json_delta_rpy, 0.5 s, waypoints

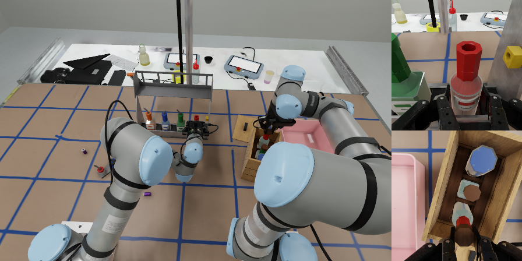R 497 -387 209, -2 -1 -100, -3 100 -1, 29. L 617 -51 79, 89 -2 -46, -2 -100 0, 46. Camera -110 -63 949, 63 1 -78, 4 -100 1

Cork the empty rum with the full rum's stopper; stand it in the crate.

{"right": {"position": {"x": 0.0, "y": 0.1, "z": -38.2}, "rotation": {"roll": 0.1, "pitch": 0.1, "yaw": -0.1}, "grip": 0.00}, "left": {"position": {"x": -0.1, "y": -0.1, "z": 0.0}, "grip": 0.07}}
